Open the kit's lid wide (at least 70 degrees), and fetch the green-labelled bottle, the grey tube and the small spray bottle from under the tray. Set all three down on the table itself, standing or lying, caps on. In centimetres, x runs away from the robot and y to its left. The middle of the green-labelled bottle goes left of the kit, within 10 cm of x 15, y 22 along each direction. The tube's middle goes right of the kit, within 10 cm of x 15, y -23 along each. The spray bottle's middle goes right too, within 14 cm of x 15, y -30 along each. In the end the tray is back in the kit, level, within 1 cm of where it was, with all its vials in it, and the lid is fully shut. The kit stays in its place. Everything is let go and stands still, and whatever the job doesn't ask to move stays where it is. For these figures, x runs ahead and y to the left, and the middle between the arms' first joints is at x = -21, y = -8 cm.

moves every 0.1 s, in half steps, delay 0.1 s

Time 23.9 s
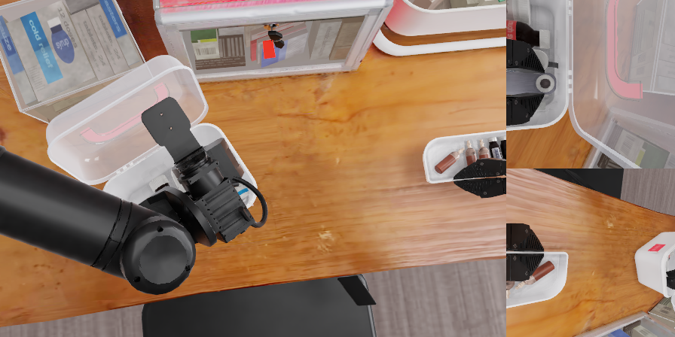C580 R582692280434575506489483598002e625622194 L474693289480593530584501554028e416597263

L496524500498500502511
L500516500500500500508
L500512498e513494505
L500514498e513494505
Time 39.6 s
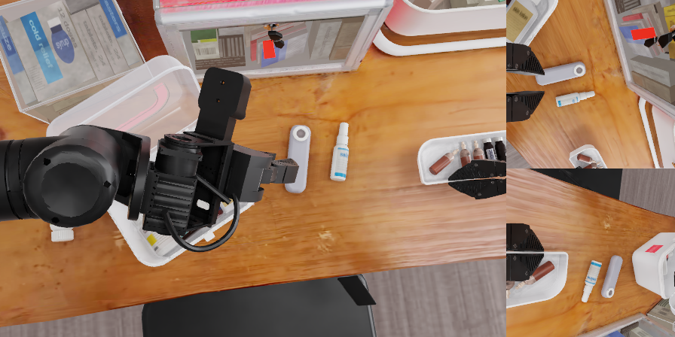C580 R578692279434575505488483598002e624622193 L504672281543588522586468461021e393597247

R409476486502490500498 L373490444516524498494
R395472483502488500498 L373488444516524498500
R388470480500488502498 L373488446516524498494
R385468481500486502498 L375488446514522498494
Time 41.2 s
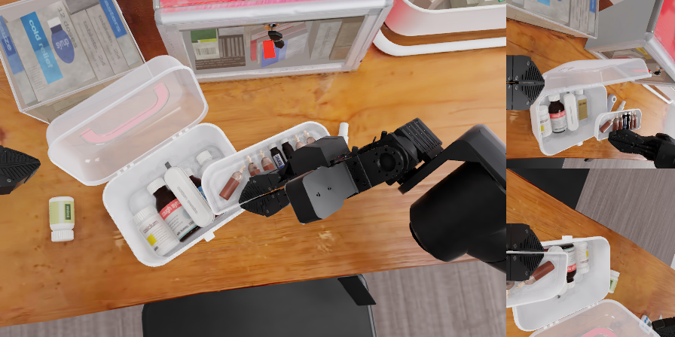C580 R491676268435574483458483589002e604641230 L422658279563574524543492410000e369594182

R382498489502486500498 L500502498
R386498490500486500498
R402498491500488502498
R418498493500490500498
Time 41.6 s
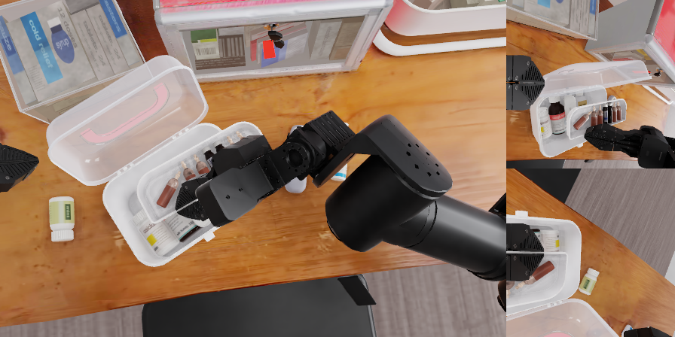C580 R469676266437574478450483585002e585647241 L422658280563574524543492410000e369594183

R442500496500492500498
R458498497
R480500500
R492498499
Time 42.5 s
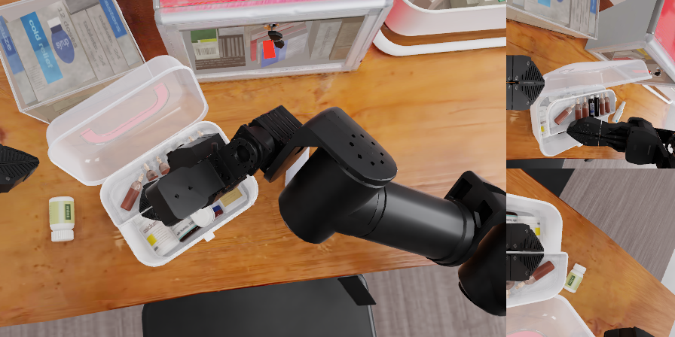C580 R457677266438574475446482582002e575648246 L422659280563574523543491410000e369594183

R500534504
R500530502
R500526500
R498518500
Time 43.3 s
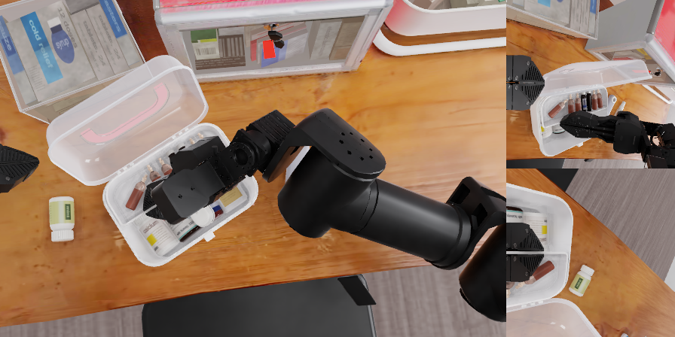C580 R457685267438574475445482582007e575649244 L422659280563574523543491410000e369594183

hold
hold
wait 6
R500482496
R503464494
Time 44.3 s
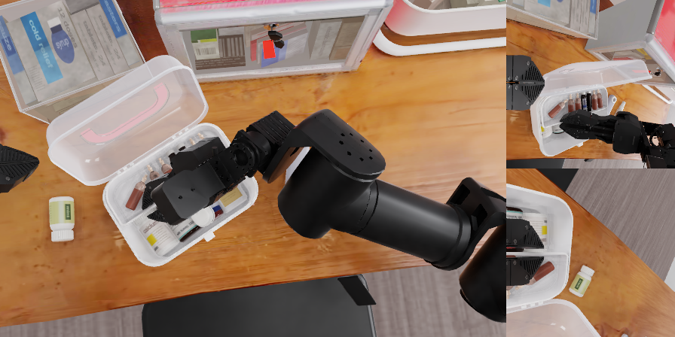C580 R457685266438574475445482582011e575649244 L422659280563574523543491410000e369594183

R515442506
R530430517500504502500
R561442551498510504500
R587460574497512506500
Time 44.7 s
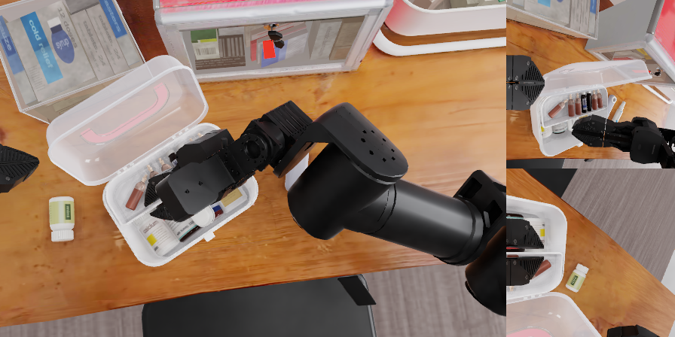C580 R462674268437573475447482583011e578647245 L422659279563574523543491410000e369594183

R603472592497516506500
R603472588497516508500
R600474593495516506500
R600476595495516506500
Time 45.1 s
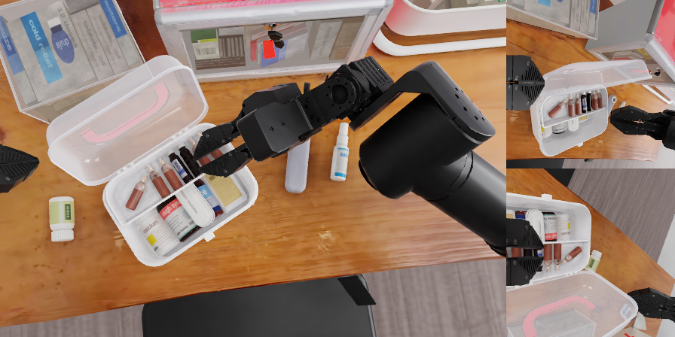C580 R481668284431569479455482587011e590643244 L422659279563574523543491410000e369594183

R556468611497516506500
R515466622498512504500
R466460605500506504488
R442468586500502502488
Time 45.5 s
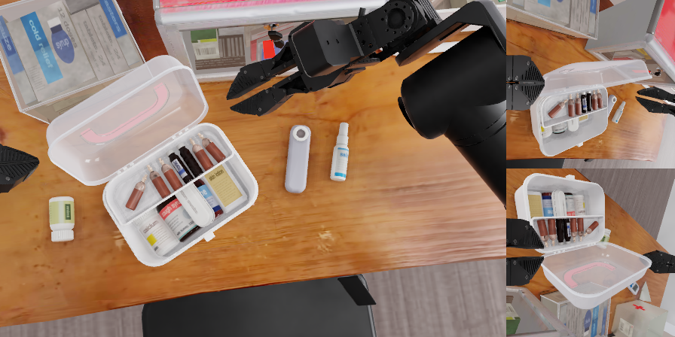C580 R489662306427567484464482591009e591639249 L422659279563574523543491410000e369594183

R448478555500500500494
R466484537
R484492518
R495498506
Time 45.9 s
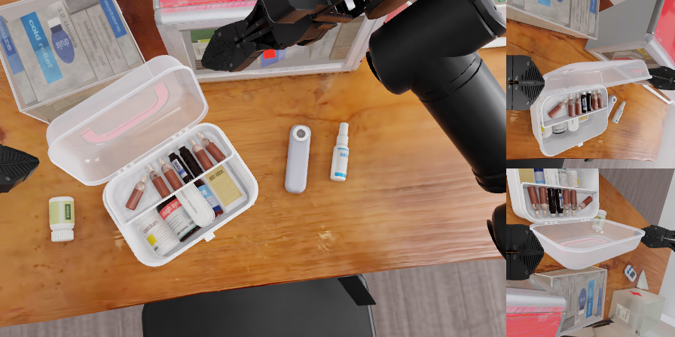C580 R481658316427567485464481592000e581636258 L422659279563574523543491410000e369594183

hold
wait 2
R492500495498498500500 L510498505
R483502490 L519498508
R481500488 L521498510
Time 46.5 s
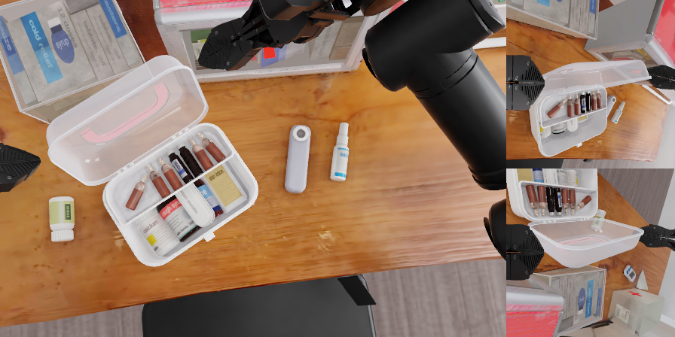C580 R479658316427567484464482592000e580636259 L423659280563574523543491410000e369594184

R483498488 L517500510
R485498490 L513500507
R487498491 L511498505
R492496483 L514496500502498502500
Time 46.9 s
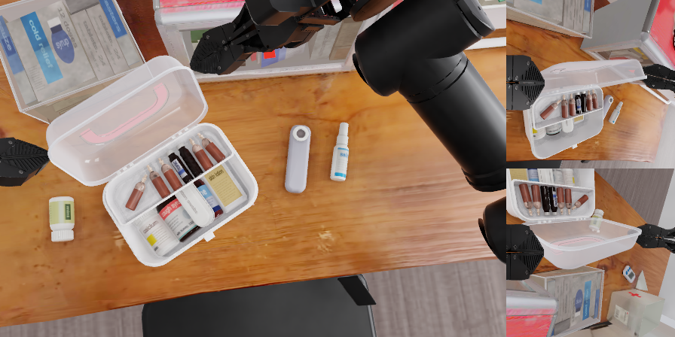C580 R477658315427567484464482592000e579637259 L426658282563574523543491410000e369594186

R495494475 L517492492
R501492470502496502500 L520486484506502503500
R507490469504496504500 L520488482510502503500
R515490457504496504500 L527488471512500503500
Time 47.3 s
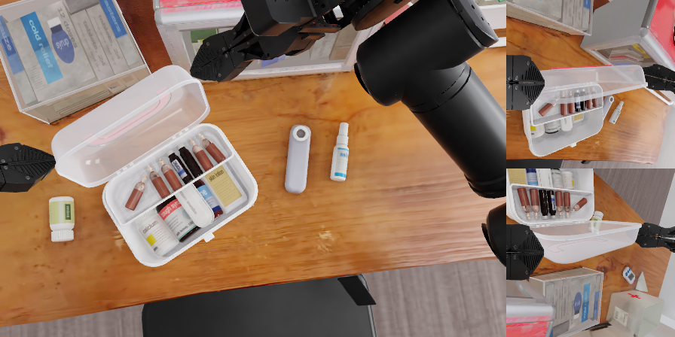C580 R478657312427567485464481591000e581638257 L429658279562575525544494410000e369594183

R522492450504496504500e544508469 L534490461513500505500
R529498441506496505500 L542496450517502508500
R533504433508496505500 L548502443517502508500
R538518428510490505500 L555514436519502508500
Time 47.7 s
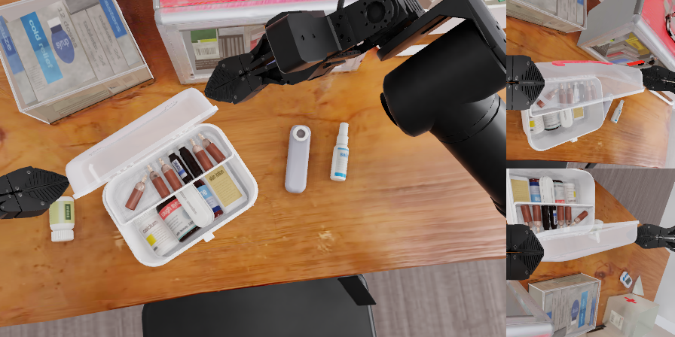C580 R483657303426566488464476590000e590639250 L434657271557575534545506411000e372596170

R540528426509486507500 L558524432521504508500
R538542430507484507500 L560538432519504506500
R535552435508484505500 L557546436519502506500
R530558445508486505500 L552552443517502506500
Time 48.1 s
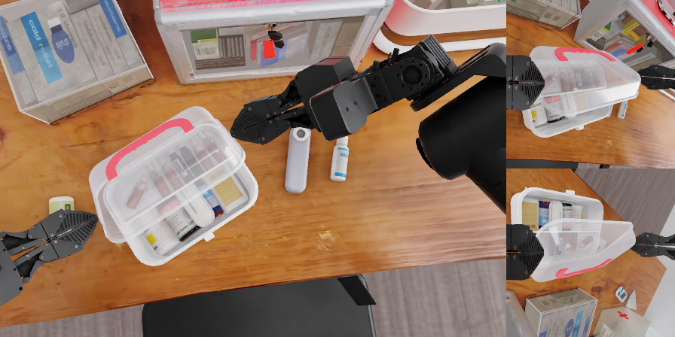C580 R492663291425565487457467584000e601640238 L442664260550573546544524413000e379595155

R523562454505486507500 L548552451514502504500
R516556467503488506500 L538548464512502501500
R511550477504492504500 L533542471510502501500
R506540483504494504500 L524534481508502501500
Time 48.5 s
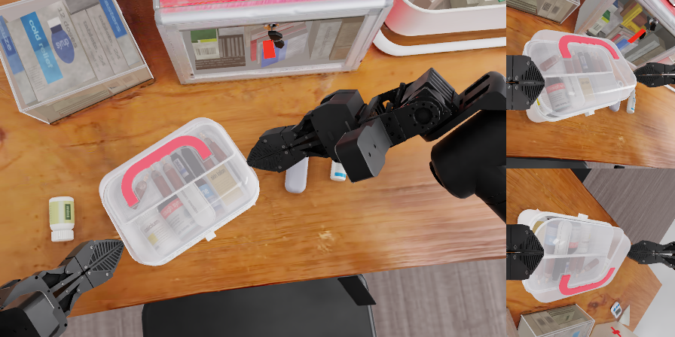C580 R497675284424563484451461578000e606640230 L448675253546570554542537417000e382592150

R504534486502494504500 L518528486506502499500
R501524492 L513520491506502499500
R499520494500496502500 L509516495
R502512498 L493510493502504500500
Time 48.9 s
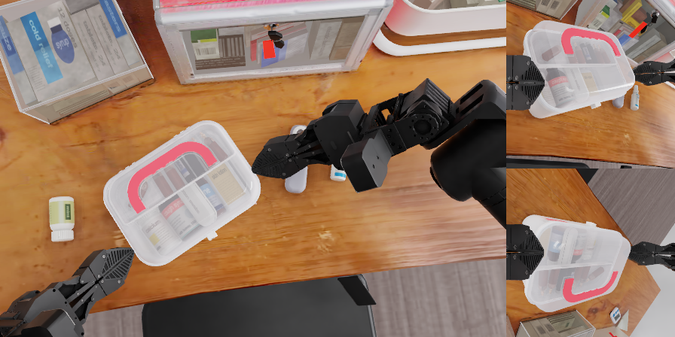C580 R498681283423562483449458576000e606641228 L450681250545568557542541419000e380592152

R508506503500502500500 L479506492
R517500512 L467506488
R524498519 L466504484
R517500514 L479502490
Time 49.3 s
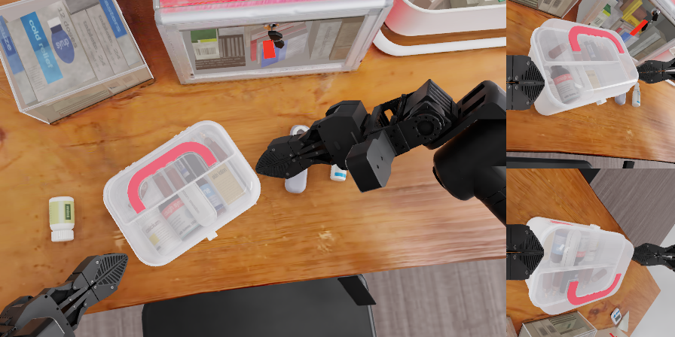C580 R500682284423562483449458576000e606641228 L446682248547567557540541418000e381590151

R507500507 L490502497
hold
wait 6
R514490504500500500518 L488490497500500500518
R525480507500500500518 L477482491500500500518
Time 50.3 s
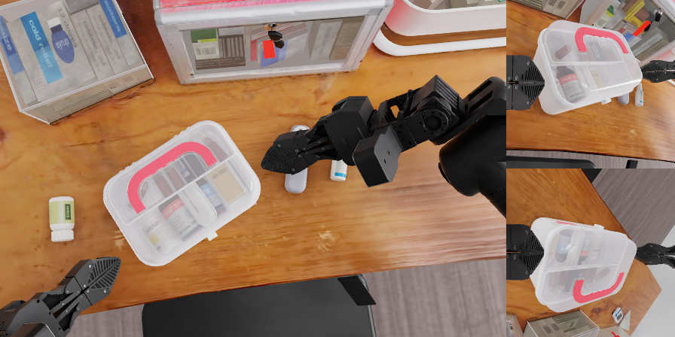C580 R502682285423561483450458576001e607640229 L444682247547568557540542418001e383589148

R545468511500500500540 L459472486500500500540
R557460510500498500536 L450464480500500500536
R551468512502500498537 L453470485500498502537
R535476508502500500523 L465478490500498502523
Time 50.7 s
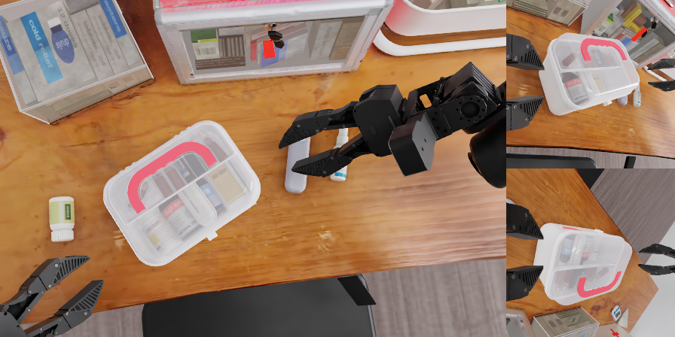C580 R511676287423561482450459576042e612635228 L437676244547567557540541418042e388584142

R516488500500498500512 L485490494500500500512
R506498501 L494498499500500500505
hold
hold
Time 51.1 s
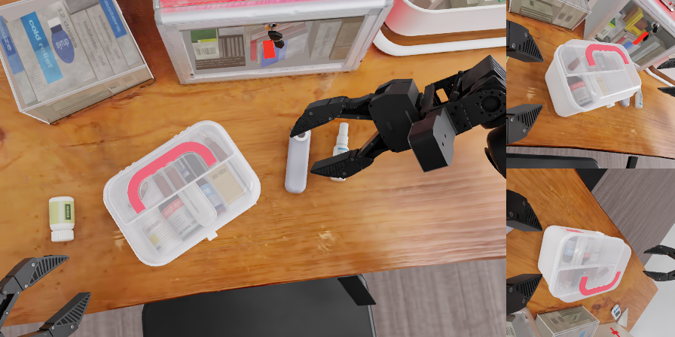C580 R515673287423561482449458575059e614633228 L434674243547568557540542418059e391582140

hold
hold
hold
hold
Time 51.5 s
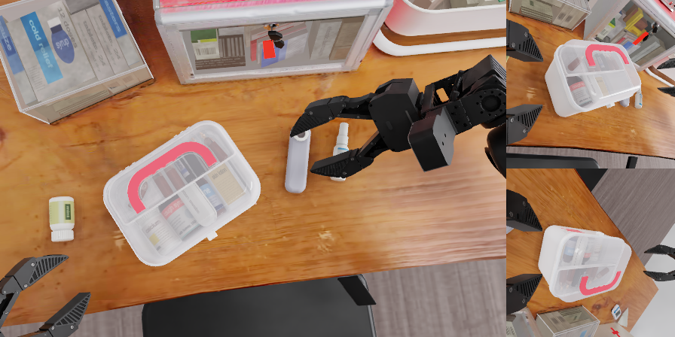C580 R515673288423562482449458575059e614633228 L434674243547568557540542418060e391582140

hold
hold
hold
hold
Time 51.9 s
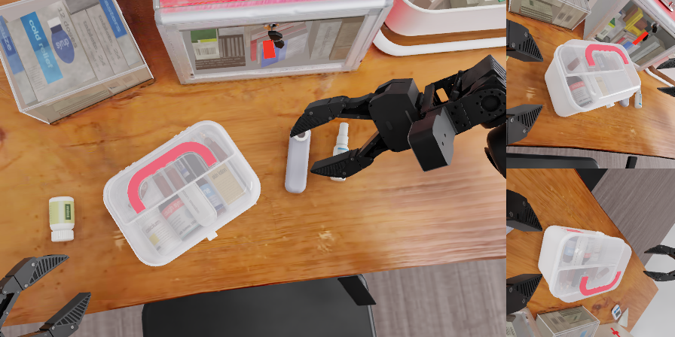C580 R515673288423562482449458575059e614633228 L434674243547568557540542418060e391582140

hold
hold
hold
hold
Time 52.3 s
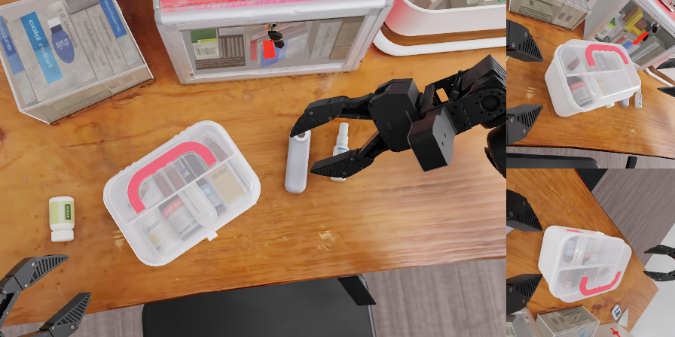C580 R515673287423562482449458575059e614633228 L434674243547568557540542418060e391582140

done
